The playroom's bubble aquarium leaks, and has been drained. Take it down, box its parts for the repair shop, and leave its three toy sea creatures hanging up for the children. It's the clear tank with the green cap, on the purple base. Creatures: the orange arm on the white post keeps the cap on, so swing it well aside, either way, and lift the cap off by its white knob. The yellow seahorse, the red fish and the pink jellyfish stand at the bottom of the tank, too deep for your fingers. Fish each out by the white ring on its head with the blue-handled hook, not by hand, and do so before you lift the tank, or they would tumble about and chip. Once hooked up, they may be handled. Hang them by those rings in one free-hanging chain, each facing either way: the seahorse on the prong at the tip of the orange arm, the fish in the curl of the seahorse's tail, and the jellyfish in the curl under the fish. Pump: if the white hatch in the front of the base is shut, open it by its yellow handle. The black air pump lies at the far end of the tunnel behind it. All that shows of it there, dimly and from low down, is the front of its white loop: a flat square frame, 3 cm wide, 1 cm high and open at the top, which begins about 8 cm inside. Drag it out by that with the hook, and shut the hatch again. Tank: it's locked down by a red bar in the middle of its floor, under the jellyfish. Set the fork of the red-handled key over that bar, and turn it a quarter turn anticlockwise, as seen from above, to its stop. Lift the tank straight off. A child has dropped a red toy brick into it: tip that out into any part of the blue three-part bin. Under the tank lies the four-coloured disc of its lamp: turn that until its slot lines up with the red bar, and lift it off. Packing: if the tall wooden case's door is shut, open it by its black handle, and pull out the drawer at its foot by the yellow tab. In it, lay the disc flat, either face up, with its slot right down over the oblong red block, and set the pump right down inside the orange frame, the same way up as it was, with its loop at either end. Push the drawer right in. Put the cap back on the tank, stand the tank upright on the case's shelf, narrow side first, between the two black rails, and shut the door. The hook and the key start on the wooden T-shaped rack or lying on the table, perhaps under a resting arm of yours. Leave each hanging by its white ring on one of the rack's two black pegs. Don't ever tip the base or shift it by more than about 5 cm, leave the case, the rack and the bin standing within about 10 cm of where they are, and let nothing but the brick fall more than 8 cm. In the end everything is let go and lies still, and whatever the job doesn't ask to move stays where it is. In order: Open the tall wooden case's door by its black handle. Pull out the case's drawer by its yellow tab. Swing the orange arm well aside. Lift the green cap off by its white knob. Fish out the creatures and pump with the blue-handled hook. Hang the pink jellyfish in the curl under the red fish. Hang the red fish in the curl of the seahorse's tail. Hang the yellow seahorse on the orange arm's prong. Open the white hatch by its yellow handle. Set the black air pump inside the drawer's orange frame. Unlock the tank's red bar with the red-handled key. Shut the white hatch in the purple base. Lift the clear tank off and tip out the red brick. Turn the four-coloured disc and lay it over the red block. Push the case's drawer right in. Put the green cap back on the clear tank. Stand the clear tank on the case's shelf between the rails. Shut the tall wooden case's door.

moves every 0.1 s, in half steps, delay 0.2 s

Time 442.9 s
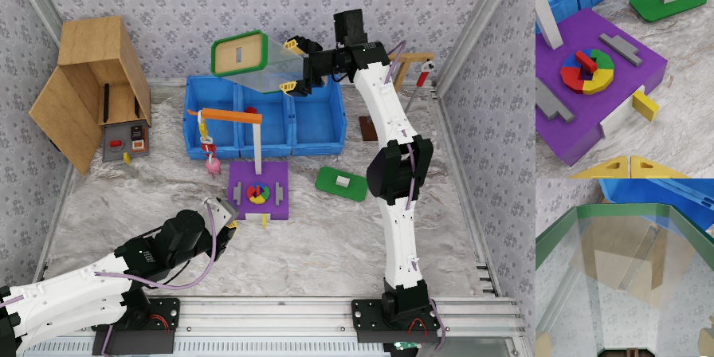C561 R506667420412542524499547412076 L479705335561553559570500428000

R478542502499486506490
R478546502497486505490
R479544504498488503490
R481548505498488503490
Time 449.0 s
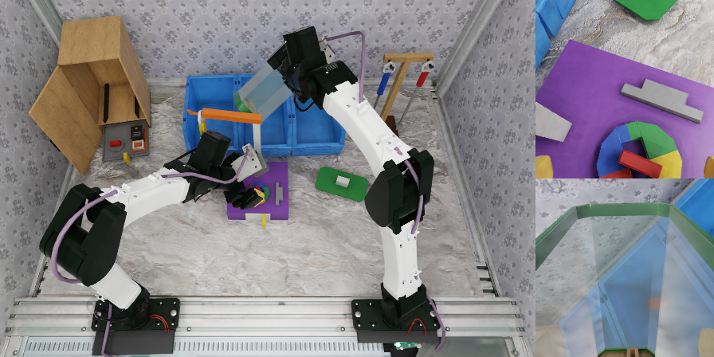C561 R511668421482561577567565464076 L491711365566570529537503407075

R582372500550514480490 L494518485491502504500
R570370505545516489490 L494518485491502504500
R570358507553514486490 L494518485491502504500
R572366490555510483490 L494518485491502504500
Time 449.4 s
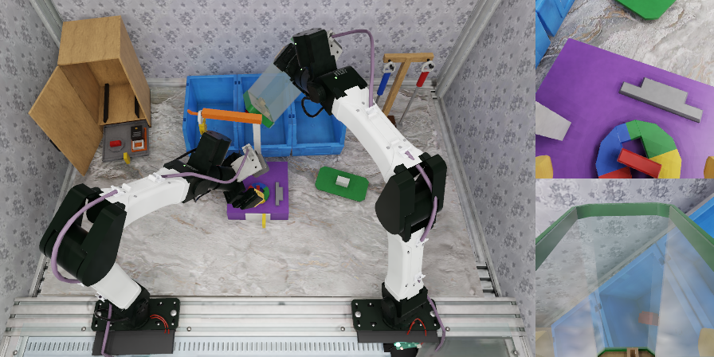C561 R517665420484556581574561472076 L491711365566570528537503407075

R583374471557506477490 L494518485491502504500
R574374479553510484490 L496516486493502505500
R561376477553506486490 L497514489494502503500
R549382470555500487490 L498508492
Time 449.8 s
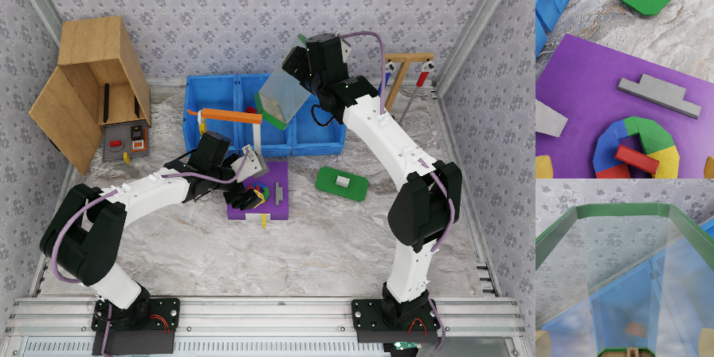C561 R524663416485550585582555482076 L491712364565571527537502407075

R545398452553494486490 L498504495
R543404444552490485490 L500504496
R544404442553490486490 L500502496
R543406439554490485490 L500502496
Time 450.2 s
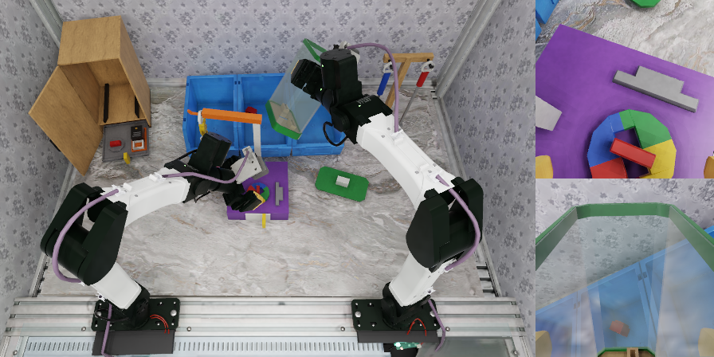C561 R527663410482545588586550492076 L490713363564572526537501407075

R544418433554490482490 L500502496
R545428431552490481490 L502502497
R537426454547496485490
R536426456547494485490 L502502497
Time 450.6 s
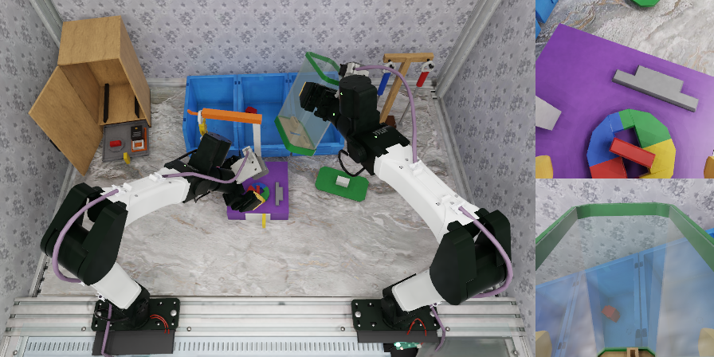C561 R531664398475537589590542508076 L490713363564572526537501407075

R535422453551492487490
R538422453550494489490
R538426445548494488490
R536428444549492486490
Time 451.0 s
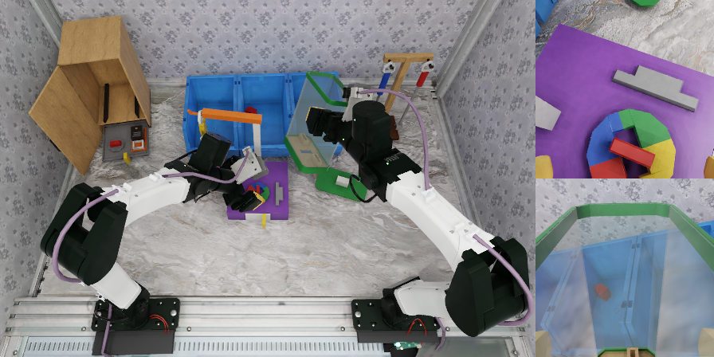C561 R534669388469535588592533520076 L490713363564572526537500407075

R536434444549492486490
R538442441547490485490
R536448440547490483490
R532450442546490484490
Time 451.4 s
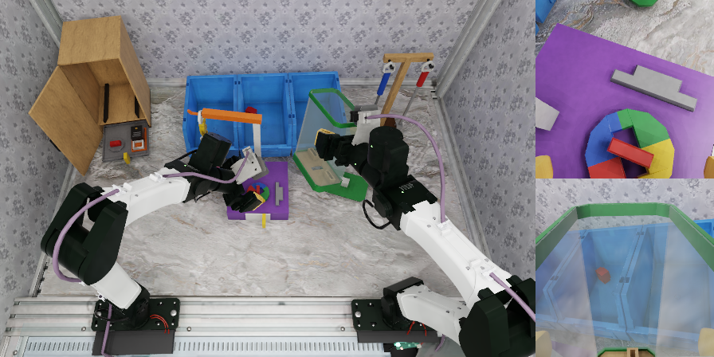C561 R537671376462530588592524531076 L490713363564572525536500407075

R532454447541492484490
R533460454536494486490
R532470459530498487490
R530478467526500487490
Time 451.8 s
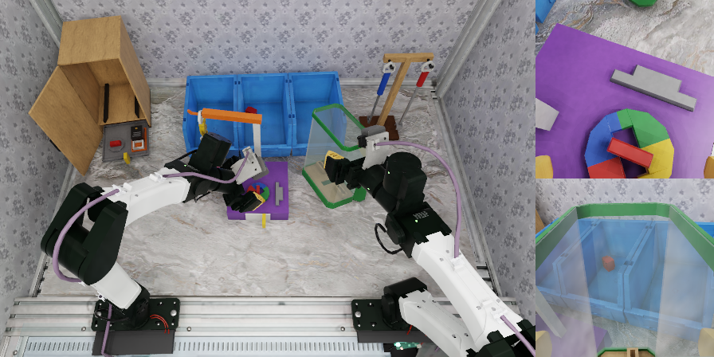C561 R541673366456525586590514542076 L490713363564572525536500407075

R529478473525502489490
R531474481524506490490
R531468485525508493490
R529462489525508493490
